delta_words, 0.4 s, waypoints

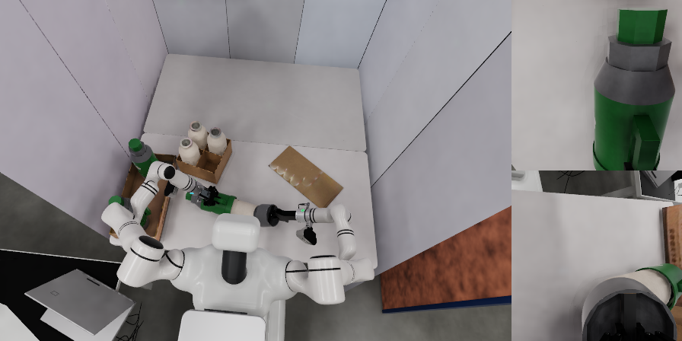R 101 1258 423, -74 64 21, -60 -77 21, 13. L -138 1232 482, 51 86 0, 27 -16 95, 16. Camera 1354, 2 89 46, 100 -2 0

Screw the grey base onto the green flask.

R left 52 up 10 away 16 tipaway 1 tipleft 1 close 13 L right 3 up 1 near 1 tipleft 2 close 16
